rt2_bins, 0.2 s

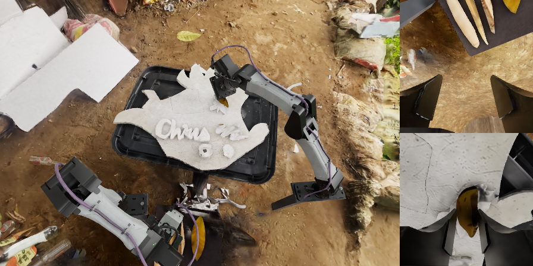R 449 -36 75, 48 20 -86, 38 -92 0, 36. L -152 264 17, 7 -5 -100, -62 -79 0, 86. Camera -137 146 910, 43 -8 -90, -8 -100 5

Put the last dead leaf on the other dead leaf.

0 128 128 132 130 127 128 155 128 128 128 128 128 128 1
